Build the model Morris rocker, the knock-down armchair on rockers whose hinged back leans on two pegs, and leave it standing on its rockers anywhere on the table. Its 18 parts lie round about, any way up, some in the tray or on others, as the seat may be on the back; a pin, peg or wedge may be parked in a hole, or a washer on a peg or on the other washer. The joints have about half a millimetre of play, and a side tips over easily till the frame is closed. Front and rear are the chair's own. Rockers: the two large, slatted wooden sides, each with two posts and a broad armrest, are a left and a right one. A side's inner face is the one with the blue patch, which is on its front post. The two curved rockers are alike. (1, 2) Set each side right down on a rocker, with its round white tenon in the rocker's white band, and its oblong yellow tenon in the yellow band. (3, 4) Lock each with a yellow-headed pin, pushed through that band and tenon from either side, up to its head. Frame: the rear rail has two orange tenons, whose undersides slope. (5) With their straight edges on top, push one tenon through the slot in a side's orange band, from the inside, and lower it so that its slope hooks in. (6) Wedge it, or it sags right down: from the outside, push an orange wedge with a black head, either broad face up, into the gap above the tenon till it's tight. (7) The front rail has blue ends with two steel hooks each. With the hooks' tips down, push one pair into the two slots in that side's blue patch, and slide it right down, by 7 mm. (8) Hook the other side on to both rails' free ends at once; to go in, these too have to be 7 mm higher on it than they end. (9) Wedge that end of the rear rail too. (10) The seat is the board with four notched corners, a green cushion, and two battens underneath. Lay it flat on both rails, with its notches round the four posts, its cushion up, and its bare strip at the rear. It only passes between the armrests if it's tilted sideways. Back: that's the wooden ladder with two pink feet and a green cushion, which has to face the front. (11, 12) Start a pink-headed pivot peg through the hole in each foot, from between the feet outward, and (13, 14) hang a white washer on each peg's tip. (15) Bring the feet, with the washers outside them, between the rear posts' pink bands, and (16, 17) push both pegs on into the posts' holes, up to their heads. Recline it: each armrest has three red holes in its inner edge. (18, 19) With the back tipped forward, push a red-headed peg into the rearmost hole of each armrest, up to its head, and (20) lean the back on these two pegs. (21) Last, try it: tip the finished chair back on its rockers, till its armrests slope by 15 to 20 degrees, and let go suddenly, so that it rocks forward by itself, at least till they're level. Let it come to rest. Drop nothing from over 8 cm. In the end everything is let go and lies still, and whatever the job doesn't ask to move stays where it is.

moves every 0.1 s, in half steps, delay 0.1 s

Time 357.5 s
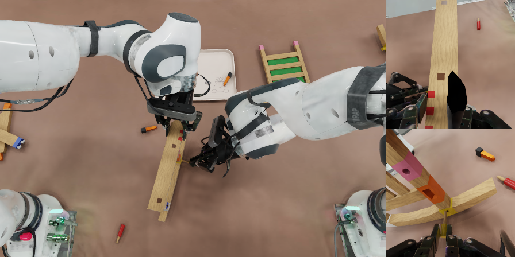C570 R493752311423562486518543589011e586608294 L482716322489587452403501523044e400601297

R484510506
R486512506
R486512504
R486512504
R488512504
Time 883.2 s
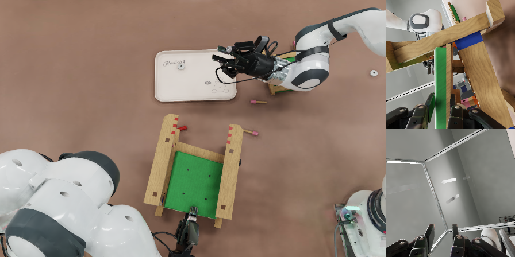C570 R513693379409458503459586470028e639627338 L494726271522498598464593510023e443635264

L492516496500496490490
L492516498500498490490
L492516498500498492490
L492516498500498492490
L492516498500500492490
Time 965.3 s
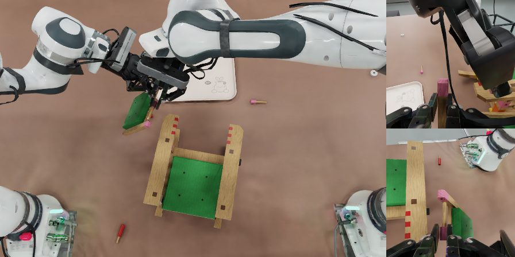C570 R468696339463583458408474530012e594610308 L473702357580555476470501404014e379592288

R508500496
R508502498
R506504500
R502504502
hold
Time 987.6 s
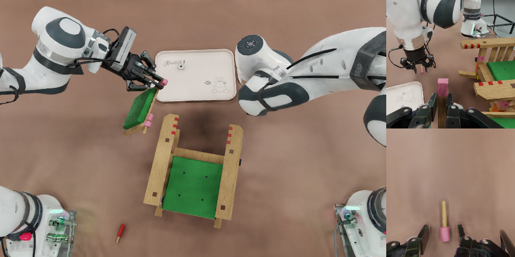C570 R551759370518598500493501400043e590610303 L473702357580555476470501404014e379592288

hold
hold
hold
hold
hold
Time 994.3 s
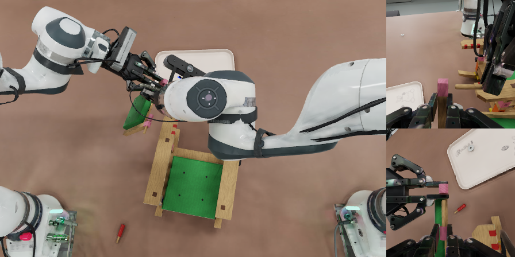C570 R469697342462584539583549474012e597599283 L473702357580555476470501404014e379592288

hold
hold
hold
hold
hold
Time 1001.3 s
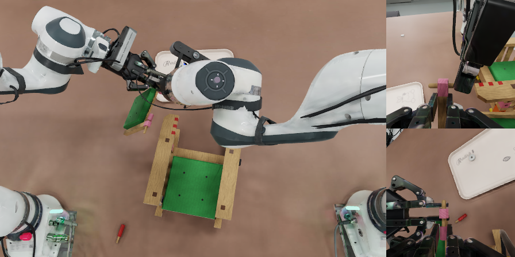C570 R473696351461584539583550474012e598599285 L473702357580555476470501405015e379592288

R502502514
R502502512
R502502512
R502502512
R502502512
R500502510
R500502508
R498502506 L496502500
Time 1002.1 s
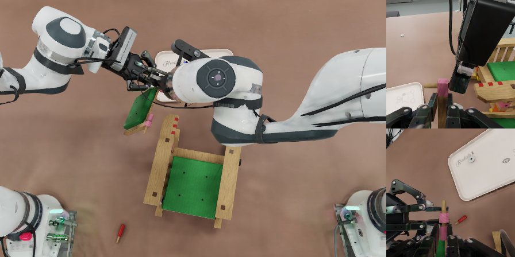C570 R474696352462584539583550474012e598599285 L474702357580555476470501405015e379592288

R498502504 L496502502
R496502504 L496502502
R496502504 L496502502
R496502504 L496502502
R496502504 L496502502
R498500504
R498500502
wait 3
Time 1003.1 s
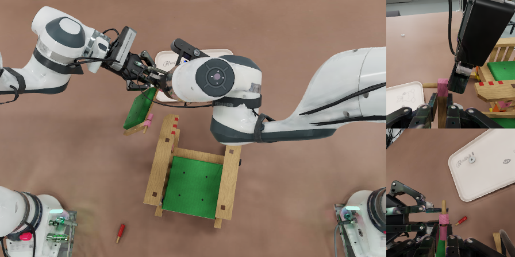C570 R473696353462584539583550474012e598599285 L473702357580555476471501404015e379592288

hold
R500500500
hold
R500500500498500500514
R500500500498500500513
R500500500498500500513
R498500498498500500507
R496502490 L506490504
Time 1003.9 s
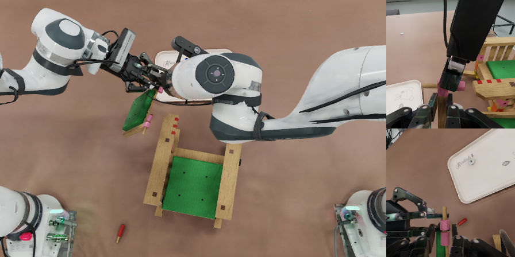C570 R474696355463584539583549473025e598599286 L472703356580555475471499404015e379592288

R494504486 L508488506
R494504488 L508488506
R498504494 L508488506
L508490504
L506492502
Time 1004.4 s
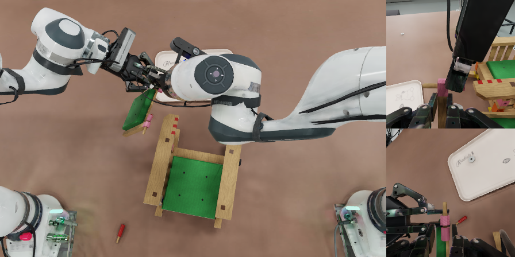C570 R473696353462584538583549473025e598599286 L473702357580555476471501404015e379592288

L504496498
R502502500 L502498496
R502500498
R504496498
R506492496
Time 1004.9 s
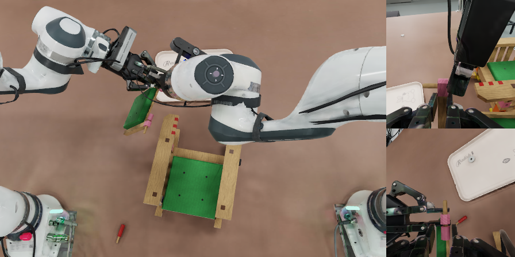C570 R473696353462584538583549473025e598599285 L473702357580555476470501405015e379592288

R508488494
R510486492
R512478488
R516468484
R522456478
R528444472
R532444470
R536446468
R534464472
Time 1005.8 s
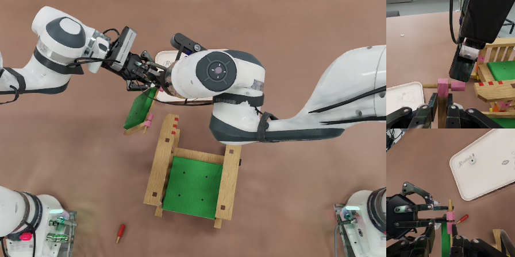C570 R474689351462584539583550473025e601597284 L473702357580555476470501405015e379592288

R530478476
R524490480
R520496482
R516496484
R516494484
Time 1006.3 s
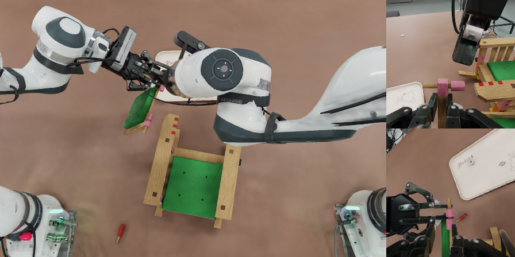C570 R476687350462584538583549473025e604595283 L473702357580555476470501405015e379592288

R514492486
R512492488
R508494494
R504498498
hold
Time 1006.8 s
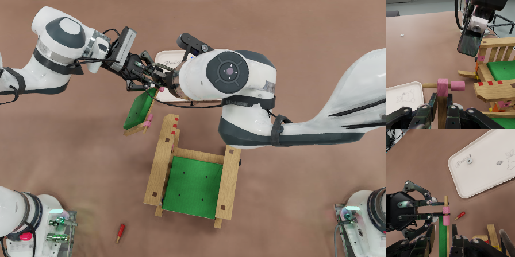C570 R478685348462584538583549474025e606594282 L473702357580555476470501405014e379592288

R498504504
R496504506
R496502506
R496502504
R494502504
R494502502
R494502502
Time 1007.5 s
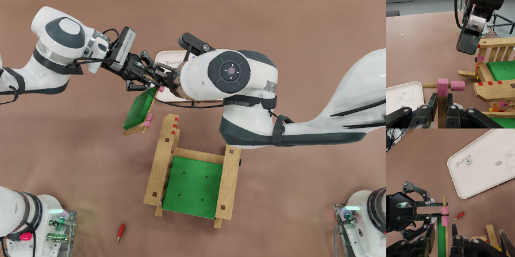C570 R479686348462584538583549473025e607594281 L473702357580555476470501404014e379592288

R494502502
R494502504
R494502504
R494502504
R494502502
R494502502
R494500502
R494498502
R494496502
R496498502
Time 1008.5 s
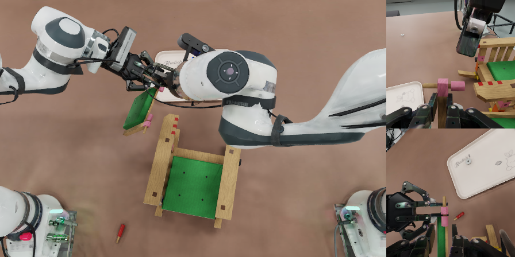C570 R478686348462584538583549473025e606594282 L473702357580555476470501404014e379592288

R500500500e500500500
R504502498e502498498
R506502496e504498498
R506502496e504498498
R506502496
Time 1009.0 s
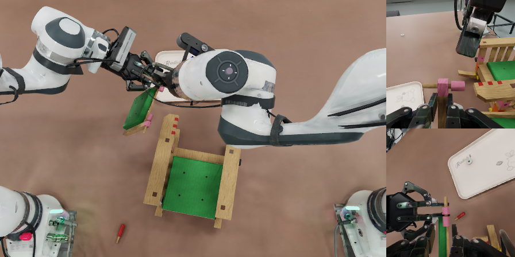C570 R478686348462584538583549474025e606595282 L473702357580555476470501404014e379592288

R506502498
R506502498
R506502498
R506502498
R506502498
R506502496
R506502496
R504500496
R504498498
R504496500
R502496500
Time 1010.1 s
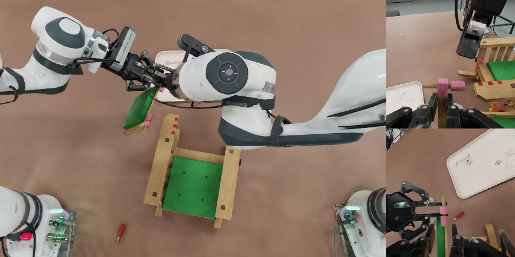C570 R478687348463585538583549473025e606595282 L473702357580555476470501404014e379592288

R502496500
R502496498
R504496498
R526504504500502498500
R548510510500504496500
R572518518500508494500
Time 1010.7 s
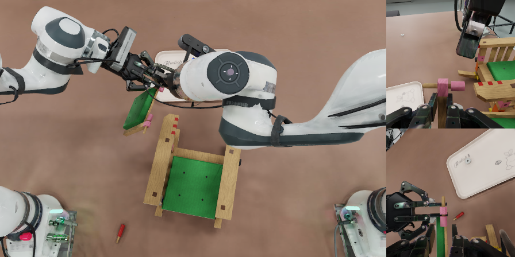C570 R480688348463585538583549472025e607594281 L473702357580555476470501404014e379592288

R588522523500510492500
R590522523500510492500
R594522523500510492500
R596522525502510490500
R600524527502510490500
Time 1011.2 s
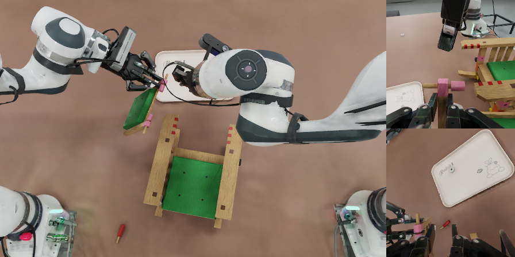C570 R495693352469587538583544466025e613592281 L473702357580555476470501404014e379592288

R602524529502510490500
R604524529502510490500
R602522529502510490500
R602520529502510490531
R602520529502510490531
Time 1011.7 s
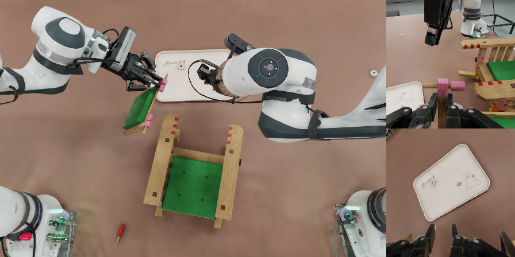C570 R512699356477589539583539460025e620591280 L473702357580555476470501404014e379592288

R602518529502512490530
R602518529502512490519
R602518531502512490508
R602518531502510490500
R602518531504510488500
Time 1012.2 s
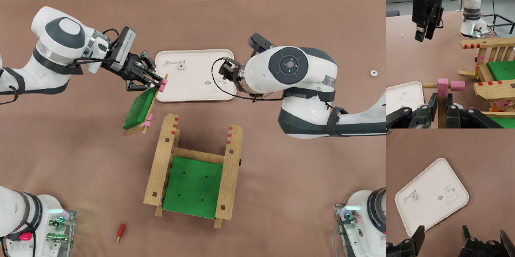C570 R529705361484591539581535453056e625590279 L473702357580555476470501404014e379592288

R602516531504510488500
R602516531504512490500
R602516533502512490500
R604516533502512490500
R602514533502510490500
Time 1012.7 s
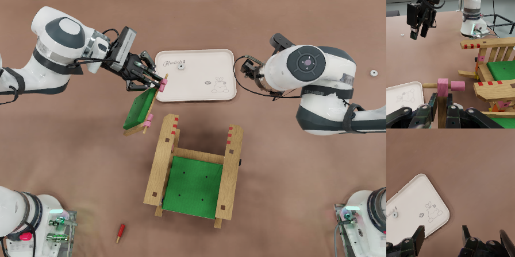C570 R547711365492592539579530447056e630589278 L473702357580555476470501404014e379592288

R602514533504510488500
R602514533504510488500
R602514533504510490500
R602514535502510490500
R602512535502510490500
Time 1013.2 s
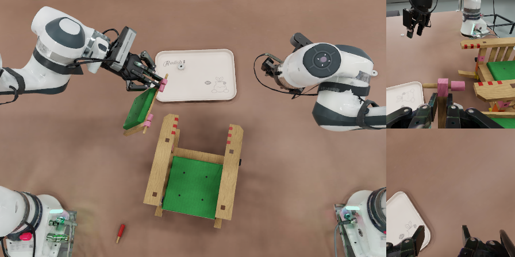C570 R564717369500592538577524441056e632589278 L473702357580555476470501404014e379592288

R600512535504510490500
R598512535504510490500
R598514535504510490500
R598514535504510490500
R598516537502510490500
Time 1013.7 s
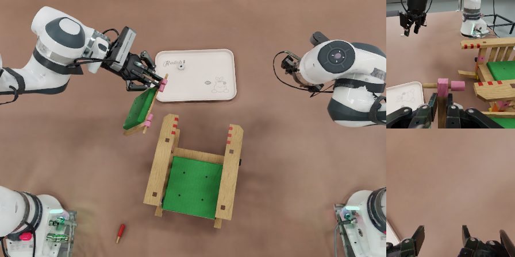C570 R582722373508592537574519435056e634589279 L473702357580555476470501404014e379592288

R598518539502510492500
R598522541502510490500
R598526541502508490500
R598530543502510488500
R598534545502510488500
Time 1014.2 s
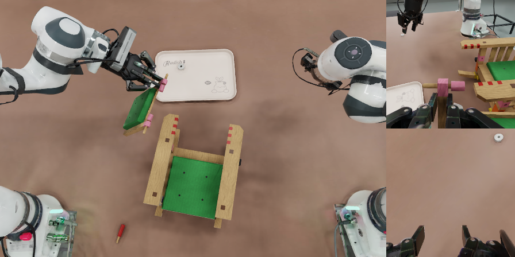C570 R599726377515592536570516430056e636590280 L473702357580555476470501404014e379592288

R598536545502510488500
R598536547500510488500
R600536549500510488500
R600534553500510486500
R602532559502510486500
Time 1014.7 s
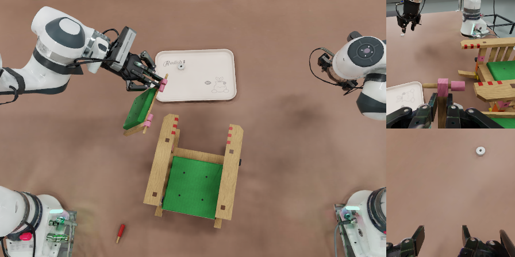C570 R616732379521592533565512425056e634590284 L473702357580555476470501404014e379592288

R602530563502510486500
R604532563502508486500
R606534563502508484500
R606534561502508484500
R608536561502510484500
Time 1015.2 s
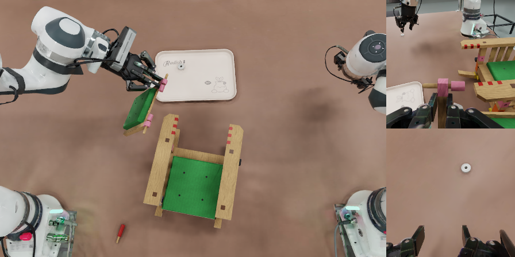C570 R633737384528591531560508420056e632592292 L473702357580555476470501404014e379592288

R608536561500510484500
R608536561500508484500
R604536561500508484500
R598534559500506486500
R586530553502504486500
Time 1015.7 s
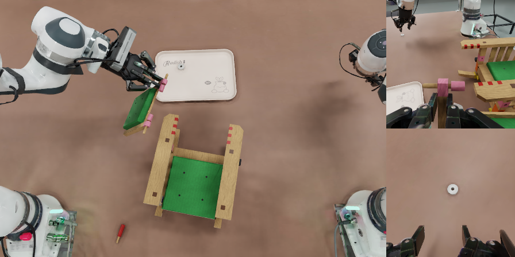C570 R649743388536589527554504416056e628595301 L473702357580555476470501404014e379592288

R574526548502502488500
R560520542502502490500
R552516540500500490500
R548514538500500492500
R544512538500500492500
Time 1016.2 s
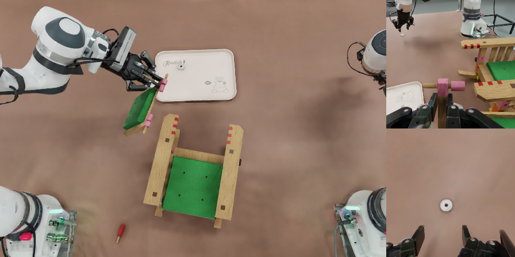C570 R657746391539588526551502414056e626598307 L473702357580555476470501404014e379592288

R542512536500500492500
R540512534500500492500
R540514532500500492500
R540514532500500494500
R534512532500498494500
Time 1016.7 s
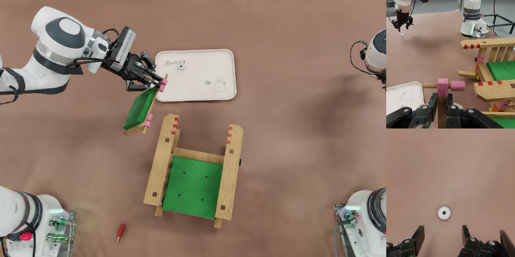C570 R661747392541588525550501414056e625600309 L473702357580555476470501404014e379592288

R530510530
R526508528500498494500
R522508528500498494500
R522506528
R522506528
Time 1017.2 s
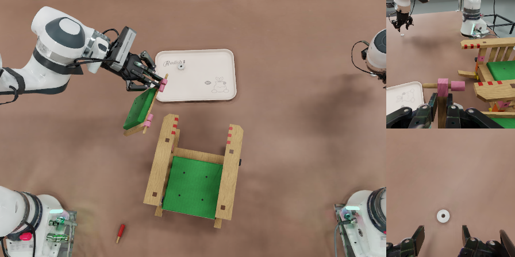C570 R662747393541588525550501413056e625601311 L473702357580555476470501404014e379592288

R520508524
R512508516
R504506508
R498504504
R496498500
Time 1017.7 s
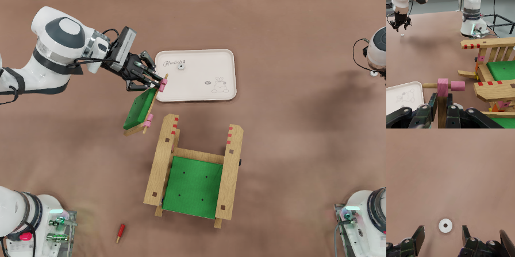C570 R665749396543587525550500414056e624603314 L473702357580555476470501404014e379592288

R496494498
R498494496
R498494496
R498494496
R498494496
R498494496
R498494496
R498494496
R498494496
R498494496
R500496494
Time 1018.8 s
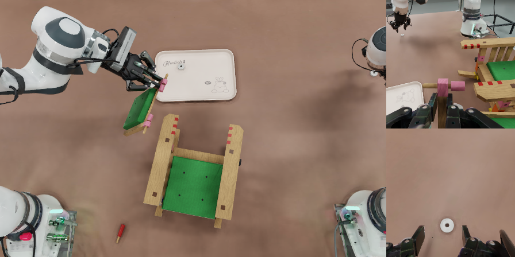C570 R664748397543586526551500414056e624603314 L473702357580555476470501404014e379592288

R500498494
R500500492
R500502492
R500502494
hold
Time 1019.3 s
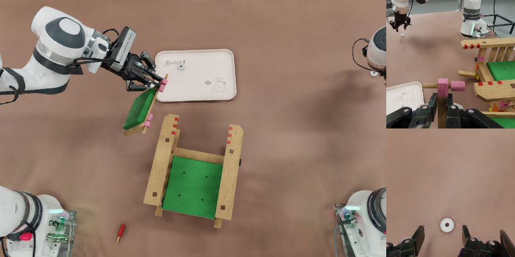C570 R664748396543587526551500414056e625602313 L473702357580555476470501404014e379592288

hold
Re500500500
R500498506e500500500
R500498506e500500502
R500498506e500502502
R502498506
R502498506
R502500506
R502500506
R502500504
R502500506
R502500506
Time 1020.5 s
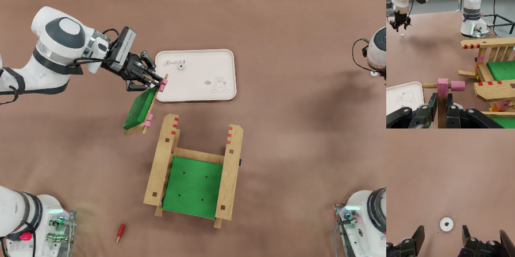C570 R664748396543587526551500414056e625602313 L473702357580555476470501404014e379592288

R500500506
R500500506
R500500504
hold
hold
hold
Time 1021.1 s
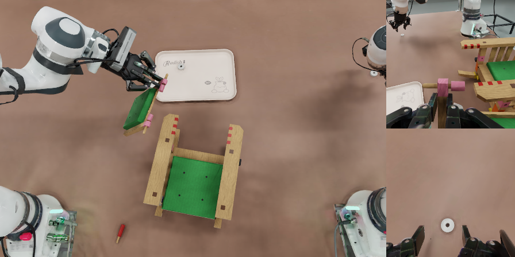C570 R664748397543587526551500414056e625602313 L473702357580555476470501404014e379592288

hold
R502504500
R502506500
R504510500
R506516498
R510522500
R514528502
R516536504
R518542508
R518544514
R518544516
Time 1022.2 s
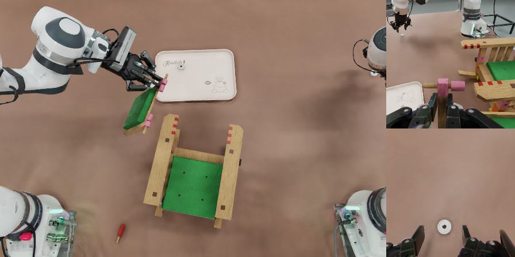C570 R666750396543587524550499414056e624604316 L473702357580555476470501404014e379592288

R516538516
R514536514
R512534512
R512530510
R512528510
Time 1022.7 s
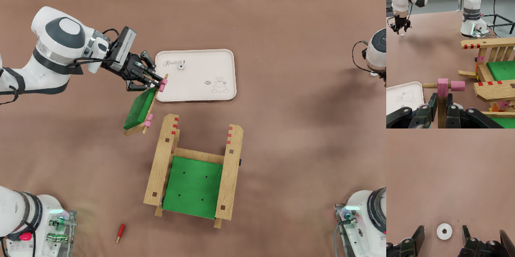C570 R668754398544587524550499414056e623607320 L473702357580555476470501404014e379592288

R512526508
R510524508
R510522506
R508520506
R506518504
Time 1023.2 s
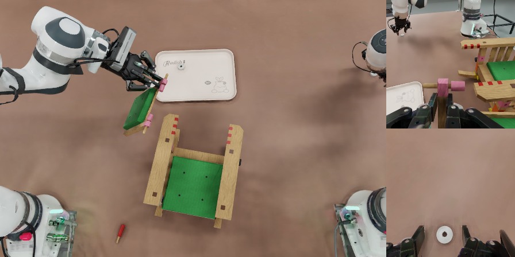C570 R669756399544587524550499414056e622609322 L473702357580555476470501404014e379592288

R506516504
R506516504
R506514504
R506514502
R504512502
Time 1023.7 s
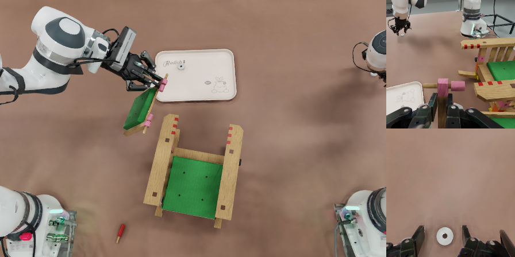C570 R669757399543587525551500414056e621610323 L473702357580555476470501404014e379592288

R500508502
hold
R496496500
R496494500
R496494498
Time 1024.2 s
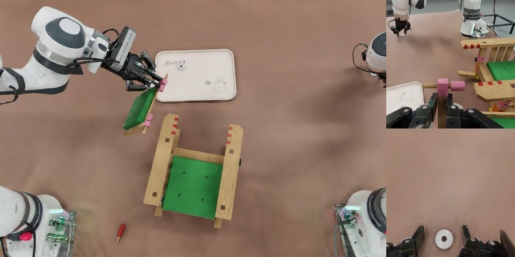C570 R670759399543587525551500414056e621612325 L473702357580555476470501404014e379592288

R496494498
R496494498
R498494498
R498494496
R500494496
R500496496
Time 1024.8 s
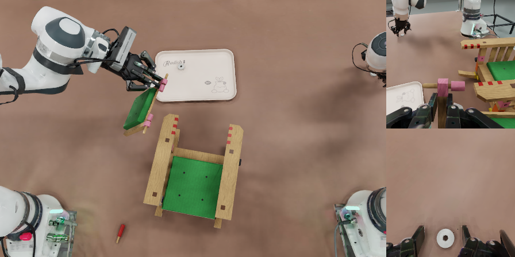C570 R669759400543587526551500414056e620612325 L473702357580555476470501404014e379592288

R500496496
R500496496
R498496496500500500460
R498496496500500500460
R498496496500500500460
R500498494500500500460
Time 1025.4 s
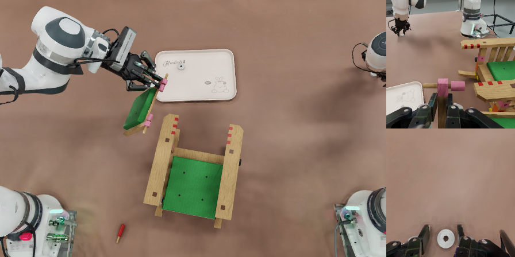C570 R669758400543587526551500414027e620612325 L473702357580555476470501404014e379592288

R500498494500500500473
R500500494500500500475
R498500494500500500475
R498500496500500500475
hold
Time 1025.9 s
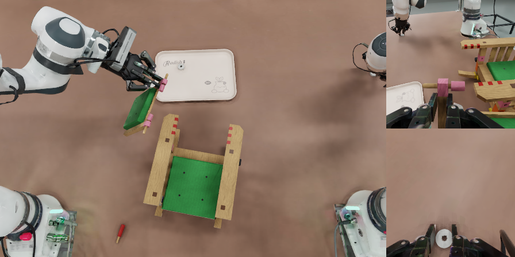C570 R669758399543586526551500414025e620611324 L473702357580555476470501404014e379592288

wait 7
R500496502
R500494502
R500484502
R500476500
R502460496
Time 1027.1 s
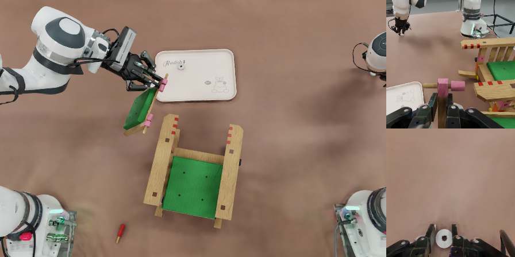C570 R669757400543586527551501414025e621610322 L473702357580555476470501404014e379592288

R504444494
R502420488494492496490
R500402484490486494490
R490398484486474492490
R480398484482466490490
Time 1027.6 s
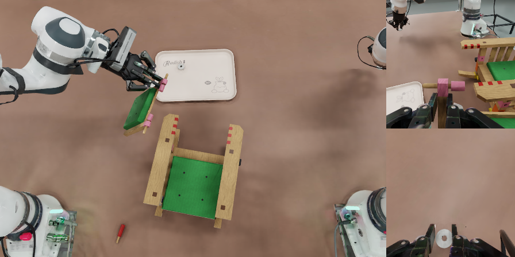C570 R670743400545585528557498418025e626602313 L473702357580555476470501404014e379592288

R464416490480460488490
R454434496478458486490
R442452502476456484490
R434464508476456482490
R426470512476456480490
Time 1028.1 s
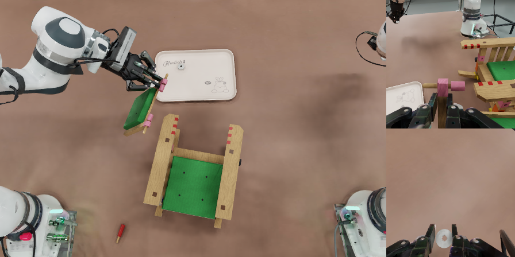C570 R662730400545583532576483437025e631595299 L473702357580555476470501404014e379592288

R422474511476456480490
R418474509476454480490
R416472507476454478490
R412472503476454478490
R410472499476456478490
